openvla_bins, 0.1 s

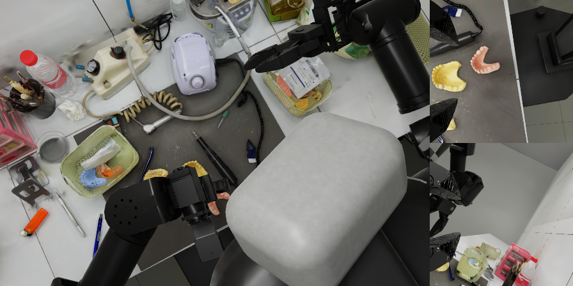R 80 -156 850, -86 46 -21, -35 -24 91, 53. L -31 122 964, 6 15 99, -95 31 1, 80. Camera 1064, 0 -16 -99

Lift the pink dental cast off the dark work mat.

126 130 129 127 127 127 142 132 129 132 127 126 133 221
